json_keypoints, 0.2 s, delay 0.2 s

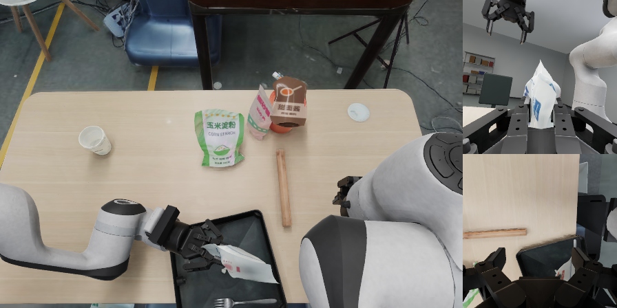R 335 -245 320, 0 -1 -100, -100 -3 0, 85. L 278 -25 172, -27 -92 30, -93 33 16, 21. Camera 230 -49 882, 39 4 -92, 7 -100 -1
{"right": {"points": [334.8, -243.8, 439.7, 387.1, -243.1, 319.6, 282.2, -246.3, 319.8]}, "left": {"points": [310.0, 85.2, 136.8, 258.5, -18.1, 175.7, 296.6, -31.4, 169.0]}}

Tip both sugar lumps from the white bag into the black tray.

{"left": {"points": [325.8, 115.3, 181.7, 265.2, 10.8, 196.6, 302.8, -3.8, 191.5]}}
